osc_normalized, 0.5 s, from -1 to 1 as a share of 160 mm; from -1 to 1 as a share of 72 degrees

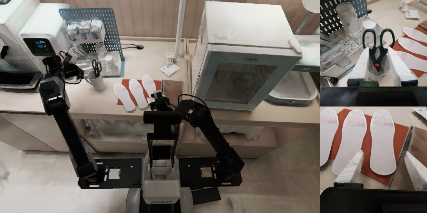R 435 27 46, 86 30 -41, 34 -94 3, 77. L 541 407 204, 71 -58 -40, -63 -78 1, 37. Camera -184 12 966, 51 -1 -86, -2 -100 1

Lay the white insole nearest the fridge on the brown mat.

[0.010, 0.001, -0.165, -0.002, 0.001, -0.001, -0.55, 0.194, -0.166, -0.120, -0.010, -0.022, -0.012, 0.24]
